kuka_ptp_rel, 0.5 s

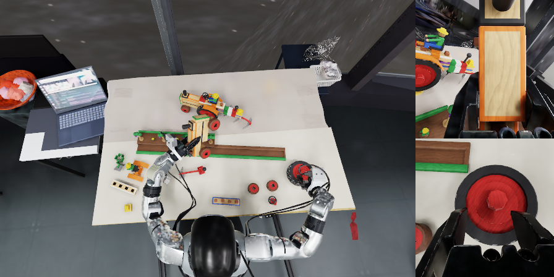R joints -1 -63 -34 9 28 58 45, 256 -415 87, 68 0 -73, -2 -100 -2, 48. L joints -47 39 -6 7 -73 37 -22, 408 57 229, 64 -76 6, -69 -54 48, 31. Camera 77 4 1031, 37 1 -93, -3 -100 -2

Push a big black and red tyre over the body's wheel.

R: PTP_REL {A1 -0.26, A2 -0.05, A3 0.01, A4 0.02, A5 -0.17, A6 0.42, A7 -0.04}
R: GRIP(47.4)
L: PTP_REL {A1 0.00, A2 0.00, A3 0.00, A4 -0.01, A5 -0.01, A6 0.10, A7 0.02}
L: GRIP(17.6)
